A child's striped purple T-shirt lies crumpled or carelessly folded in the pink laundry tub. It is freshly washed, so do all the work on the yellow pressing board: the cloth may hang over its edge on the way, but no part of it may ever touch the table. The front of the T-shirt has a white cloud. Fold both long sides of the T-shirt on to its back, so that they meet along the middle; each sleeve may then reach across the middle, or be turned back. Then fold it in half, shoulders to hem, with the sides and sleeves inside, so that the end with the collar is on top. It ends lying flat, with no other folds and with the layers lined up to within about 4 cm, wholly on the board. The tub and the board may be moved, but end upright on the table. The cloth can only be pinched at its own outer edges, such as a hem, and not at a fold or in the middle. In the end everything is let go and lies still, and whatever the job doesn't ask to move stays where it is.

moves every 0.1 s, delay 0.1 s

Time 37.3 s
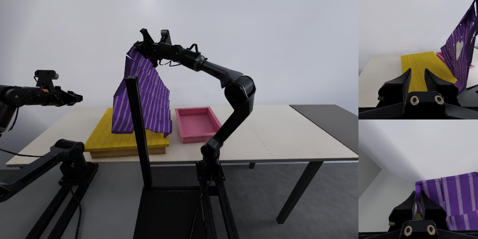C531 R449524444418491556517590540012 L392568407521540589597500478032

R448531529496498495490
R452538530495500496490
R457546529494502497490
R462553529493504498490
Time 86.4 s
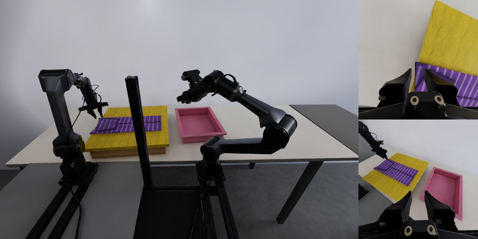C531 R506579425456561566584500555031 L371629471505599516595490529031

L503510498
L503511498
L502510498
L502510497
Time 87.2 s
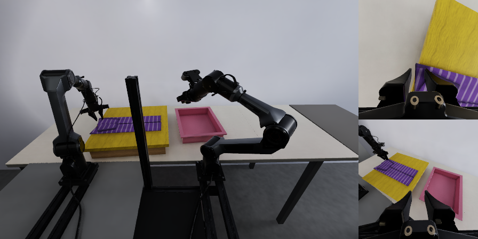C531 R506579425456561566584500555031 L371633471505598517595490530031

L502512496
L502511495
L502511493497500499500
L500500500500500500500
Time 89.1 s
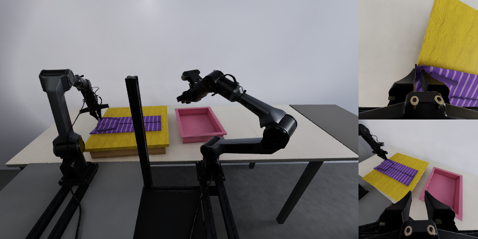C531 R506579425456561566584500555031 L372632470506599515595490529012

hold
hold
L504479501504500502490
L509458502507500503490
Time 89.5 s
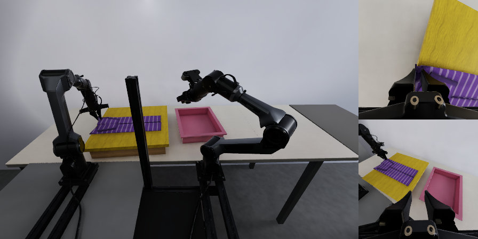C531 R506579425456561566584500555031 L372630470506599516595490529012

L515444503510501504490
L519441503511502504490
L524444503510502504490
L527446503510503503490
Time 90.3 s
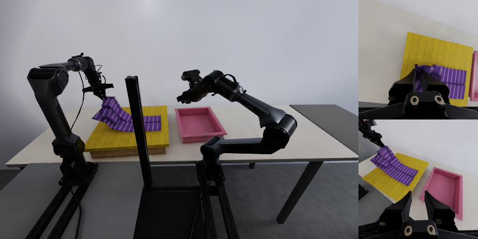C531 R506579425456561566584500555031 L389596473504593537598488519012

L552468506508505498490
L555473507507505497490
L558481508506505497490
L560488509505505497490
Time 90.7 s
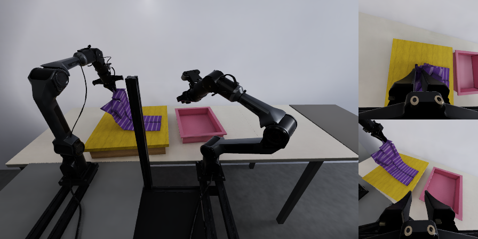C531 R506579425456561566584500555031 L407584474510589545598484510012

L561500510502504499490
L561509510500504500490
L559518510499503502490
L558524509499502503490
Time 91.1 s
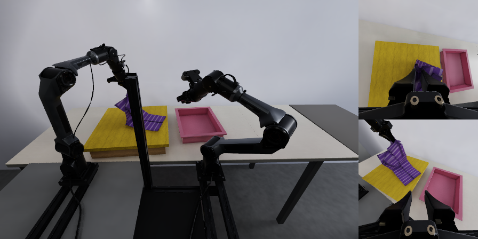C531 R506579425456561566584500555031 L430584477514587546598483502012

L554533509498501506490
L550539509498501507490
L543547508498500509490
L537552506497500510490
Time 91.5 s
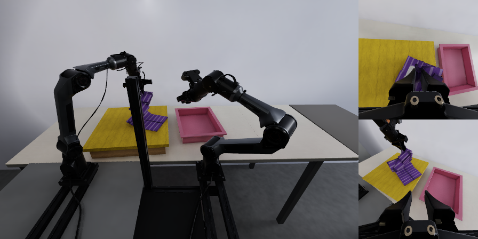C531 R506579425456561566584500555031 L447595478509590543600490500012

L525558505496498512490
L516561504496498513490
L507542503497498509490
L504522503499499505490
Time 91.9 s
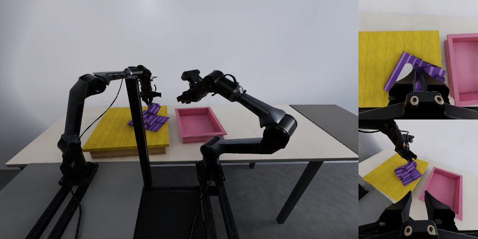C531 R506579425456561566584500555031 L453614478496592538600504501012

L502507502
L502502502
L502502501
L502502501
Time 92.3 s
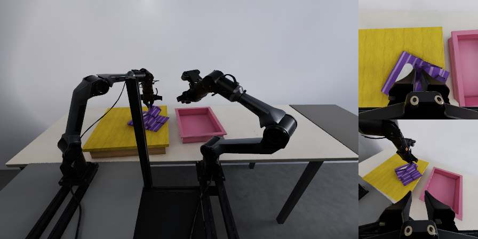C531 R506579425456561566584500555031 L453615479495592538600504501012

L502503501
L501503500
L501502500
hold
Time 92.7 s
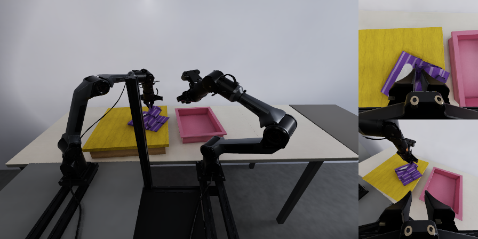C531 R506579425456561566584500555031 L453615479495592538600505502012

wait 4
L500500500501500499509
hold
hold
hold
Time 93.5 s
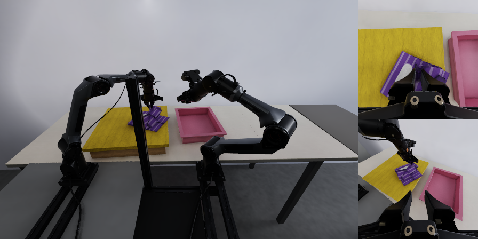C531 R506579425456561566584500555031 L453616479495592539600505502012

hold
hold
L500498500
hold
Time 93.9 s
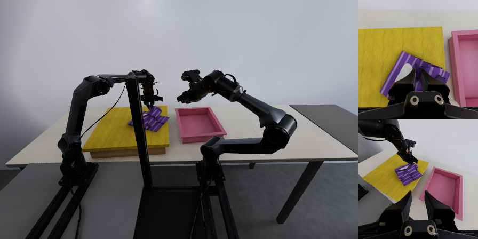C531 R506579425456561566584500555031 L453616479495592539600505502012

hold
hold
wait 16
L499504500499500501490
L498508501
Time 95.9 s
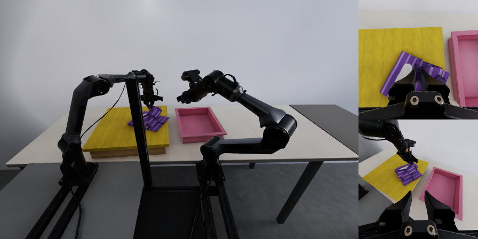C531 R506579425456561566584500555031 L453616479495592539600505502012

L497511501499500501489
L496515501499500501489
L496514500499499501507
L497511500499499501507
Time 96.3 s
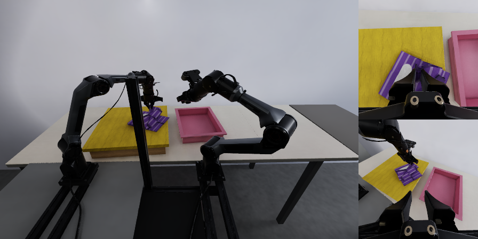C531 R506579425456561566584500555031 L454617479496592539600504501012

L497508500499499501505
L497507500
L497507499
L496507499
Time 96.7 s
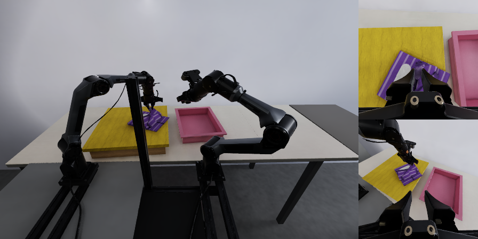C531 R506579425456561566584500555031 L454618479496592540600504502017

L497504499498500501515
L498501500499500501515
L498500500499500501507
L498500500
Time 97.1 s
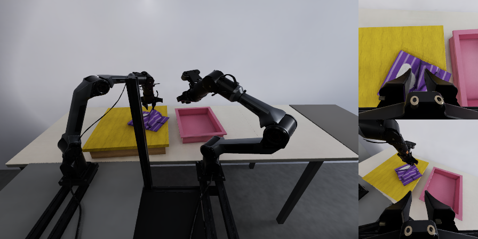C531 R506579425456561566584500555031 L453618479495592539600504502031

L498500500
hold
hold
hold
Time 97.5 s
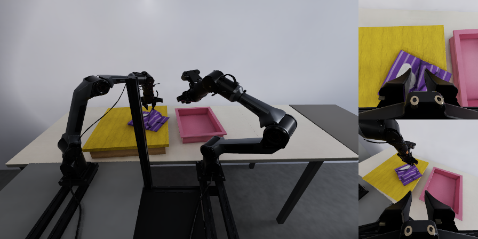C531 R506579425456561566584500555031 L453618479495592539600505502031

hold
hold
hold
hold
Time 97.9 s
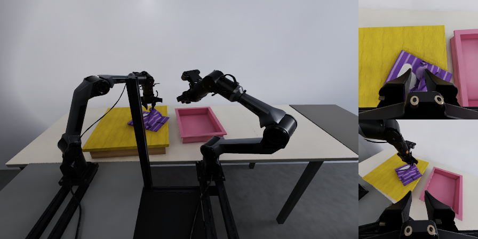C531 R506579425456561566584500555031 L453618479494592539600505502031

hold
hold
hold
hold
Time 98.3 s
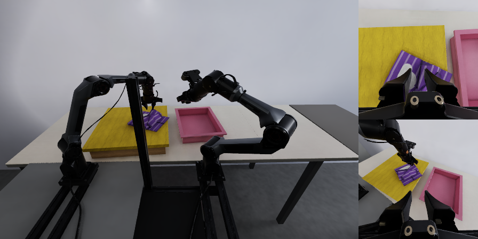C531 R506579425456561566584500555031 L453618479494592539600505502031

hold
hold
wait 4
L501501498496509493513
L502502497492518485513
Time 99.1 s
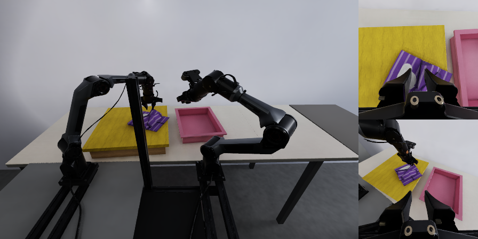C531 R506579425456561566584500555031 L453619479496593537600504500037

L502502496490524480518
L504499496490526477513
L507505494492523480511
L509511492494520482506
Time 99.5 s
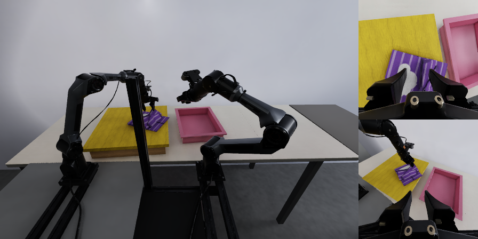C531 R506579425456561566584500555031 L452620478522595523596483479056

L513514491496515487500
L516515491497511490500
L519511491498506494500
L520508491499503497500
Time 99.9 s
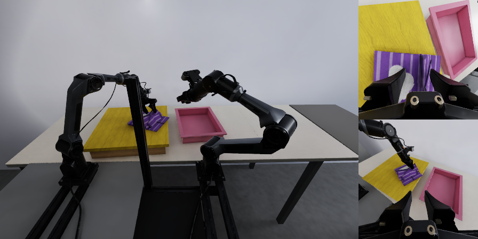C531 R506579425456561566584500555031 L456624476539591512588468465059

L521499491
L524492490
L526485490
L525482490
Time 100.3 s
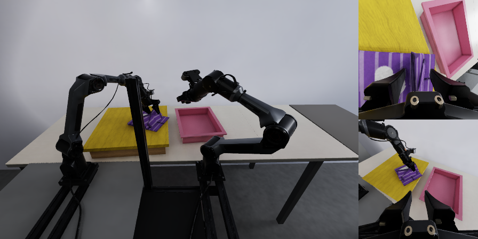C531 R506579425456561566584500555031 L462623473541591511586465463059

L526486488
L528490487
L529499486
L529505486
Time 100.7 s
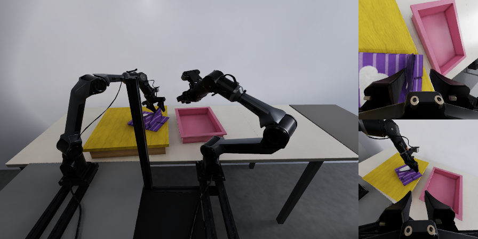C531 R506579425456561566584500555031 L472618469541591511586465463059

L528508487
L529507489
L524490492
L519474495
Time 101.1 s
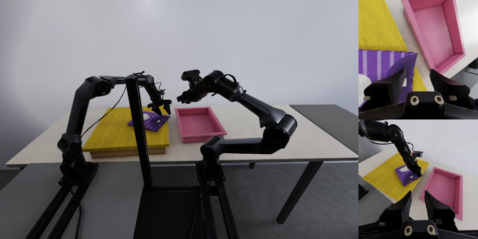C531 R506579425456561566584500555031 L479621465540591510587466464059

L510476497
L504486498
L500497498
L500499498
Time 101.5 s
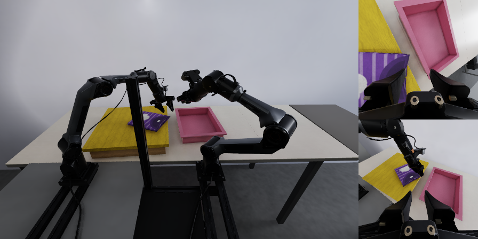C531 R506579425456561566584500555031 L483615464540591511587466464059

hold
hold
hold
hold
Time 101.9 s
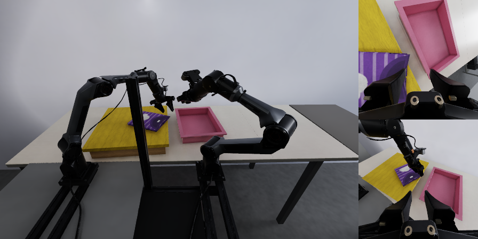C531 R506579425456561566584500555031 L483615464540591511587466464059

hold
hold
hold
L502505500505500506481
L503510500509500513481
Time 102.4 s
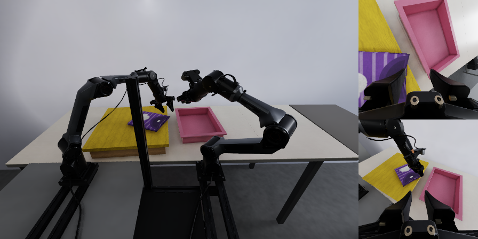C531 R506579425456561566584500555031 L483615464539591512587468464051

L505514500513499517468
L504518501514499519477
L503520502513499519470
L502521502513499518479
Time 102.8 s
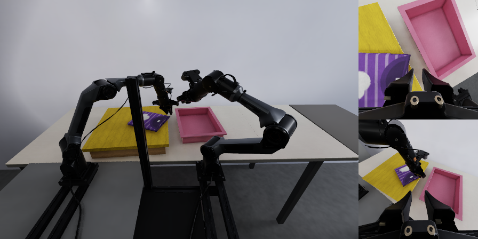C531 R506579425456561566584500555031 L485619463523594524591488460014

L500525503509499512493
L498529503504499506500
L496532504
L494534505
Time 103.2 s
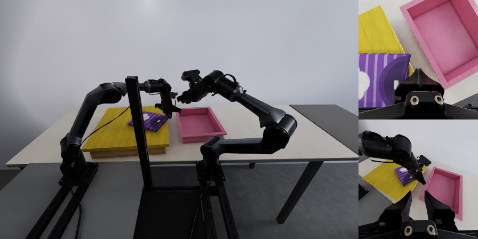C531 R506579425456561566584500555031 L486627462511594533591504459000

L488525507
L483515509
L478507511
L476499512
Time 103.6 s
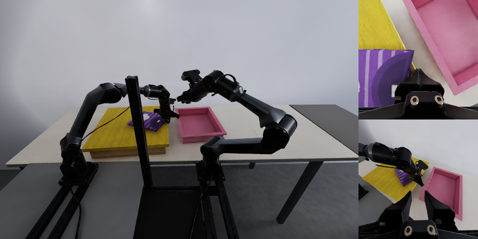C531 R506579425456561566584500555031 L481634463509594532592504460000

L476497512
L475498511
L474500511
L473501510
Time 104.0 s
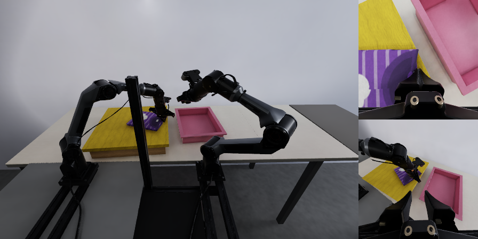C531 R506579425456561566584500555031 L474632466511593534591504460000

L477497508
L482491506
L495481502
L504473498
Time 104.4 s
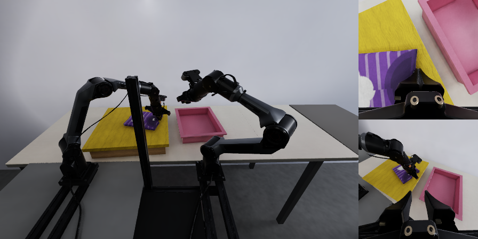C531 R506579425456561566584500555031 L469631469511593534591504460000

L505479498
L504487499
L502495498
L502498498
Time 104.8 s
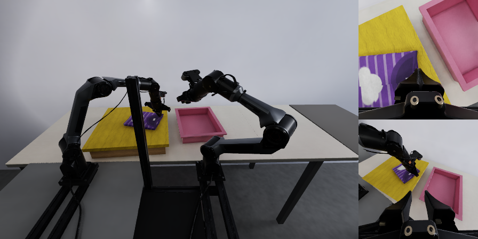C531 R506579425456561566584500555031 L469625469510594534592505461000

L502498499
L502498499
L502498499
hold
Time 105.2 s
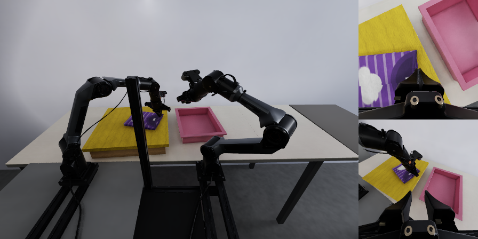C531 R506579425456561566584500555031 L470625469510594533592504460000

hold
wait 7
L496476496502501498514
L492453492505503495508
L481443483505504494509
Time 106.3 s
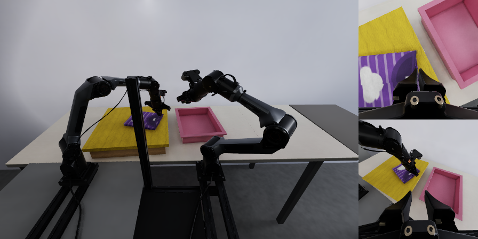C531 R506579425456561566584500555031 L469618468513593535591503459009

L471446475504505495500
L458463466500504498510
L450475462498503501507
L446481460498502501510
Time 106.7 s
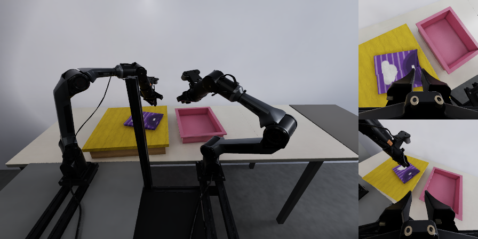C531 R506579425456561566584500555031 L459599458521590538589499454018

L446482459499502500507
L447482459501502498510
L447482459503501497507
L447482460505500496500
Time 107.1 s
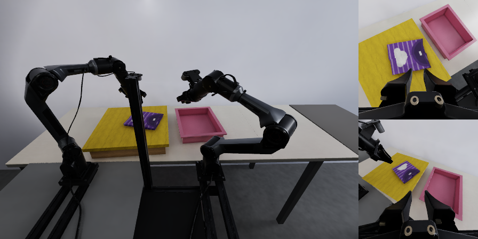C531 R506579425456561566584500555031 L441590444525589539587497451030

L448482460507499495500
L448481460509498494500
L448481461511498493500
L448481461515496492500
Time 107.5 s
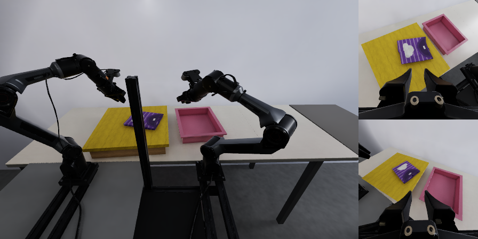C531 R506579425456561566584500555031 L425582432531582548587495452030

L449482461518494492500
L448481462521491491500
L465490477514491495500
L465489477517488496500
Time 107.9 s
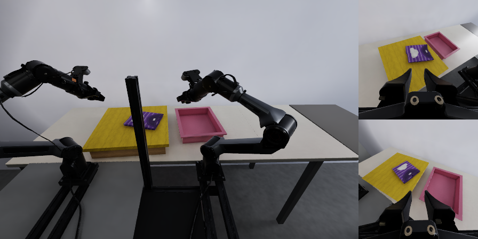C531 R506579425456561566584500555031 L406572417536562570590494458030

L464487473520483499500
L458482466526479498500
L471489478517485500500
L486498492507492500500
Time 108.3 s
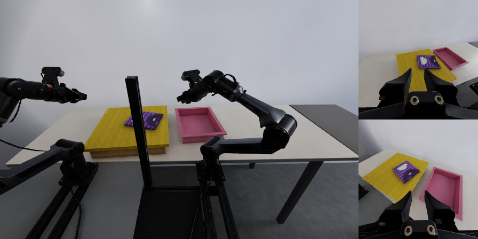C531 R506579425456561566584500555031 L395566408525542587596500473030

L494505502500496501500
L497506505498497500500
L497505505
L497505504
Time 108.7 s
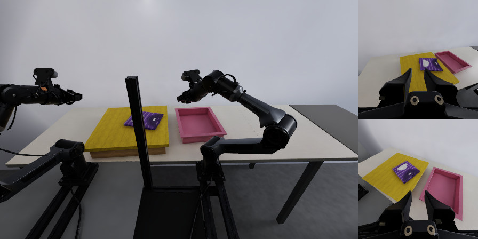C531 R506579425456561566584500555031 L393566406522539590597500476030

L498504504
L499502503
L500501503
L500500502
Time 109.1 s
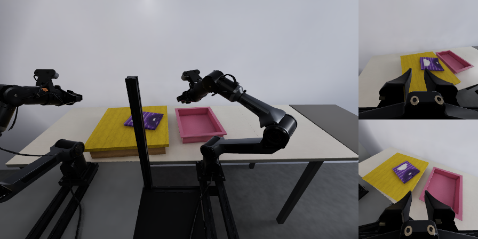C531 R506579425456561566584500555031 L393567406521540589597500478030

hold
hold
hold
hold
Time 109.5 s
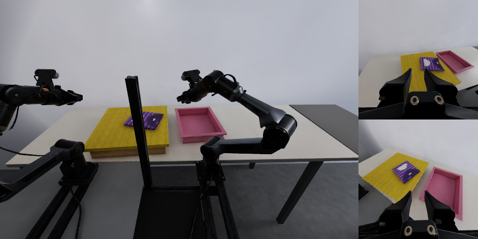C531 R506579425456561566584500555031 L393567407520540589598500478030

hold
hold
hold
hold
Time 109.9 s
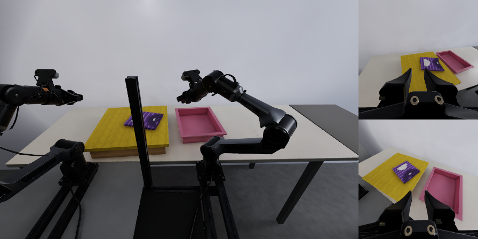C531 R506579425456561566584500555031 L393567407520540589598500478030

hold
hold
hold
hold
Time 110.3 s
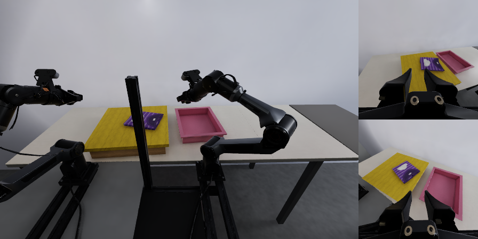C531 R506579425456561566584500555031 L393567407520540589598500478030

hold
hold
hold
hold
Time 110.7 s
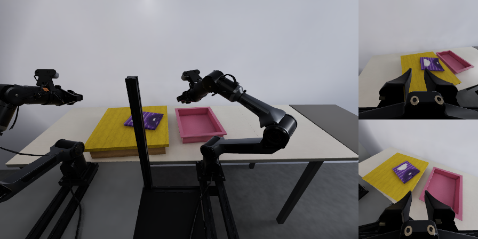C531 R506579425456561566584500555031 L393567407520540589598500478030

done
